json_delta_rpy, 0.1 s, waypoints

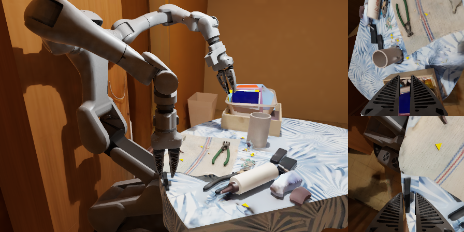R 460 -257 33, 0 1 -100, 88 47 0, 31. L 606 241 232, 41 -4 -91, -86 33 -39, 27. Camera 729 -915 510, -32 88 -34, 94 34 0

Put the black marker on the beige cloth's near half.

{"right": {"position": {"x": -1.1, "y": -2.7, "z": -3.3}, "rotation": {"roll": -0.1, "pitch": -0.1, "yaw": 0.0}}, "left": {"position": {"x": 0.1, "y": 0.0, "z": 0.4}, "rotation": {"roll": 0.1, "pitch": 0.0, "yaw": 0.0}}}
